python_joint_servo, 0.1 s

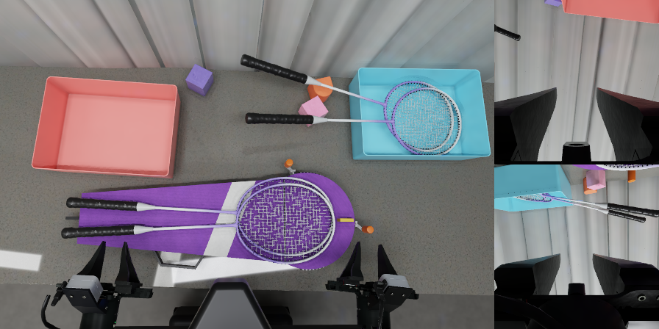R joints -1 13 3 -2 6 3, 251 -267 252, 97 -10 -23, 12 99 7, 44. L joints -8 14 5 -2 -5 -7, 252 228 269, 98 -4 -22, 2 99 -10, 40. Camera 307 -1 897, 17 -3 -98, 1 -100 3
right.servo_j([-0.011, 0.221, 0.058, -0.029, 0.104, 0.051])
right.gripper.move(0.044)
left.servo_j([-0.138, 0.248, 0.079, -0.030, -0.088, -0.123])
left.gripper.move(0.040)

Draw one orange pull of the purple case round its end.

right.servo_j([-0.015, 0.498, 0.200, -0.114, 0.213, 0.308])
right.gripper.move(0.042)
left.servo_j([-0.310, 0.583, 0.234, -0.079, -0.284, -0.444])
left.gripper.move(0.028)
